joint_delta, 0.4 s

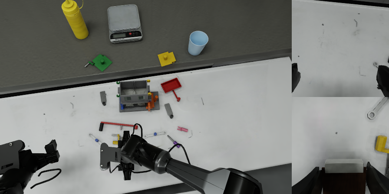R joints 54 116 -83 7 50 -35, 239 73 54, 4 24 -97, 100 -8 2, 52. L joints 3 60 -46 0 41 -2, 282 315 209, 63 9 -77, 11 -99 -2, 93. Camera 161 1 794, 38 -5 -92, -14 -99 0

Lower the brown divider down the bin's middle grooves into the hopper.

R422379598555436409459 L380449552513402421485
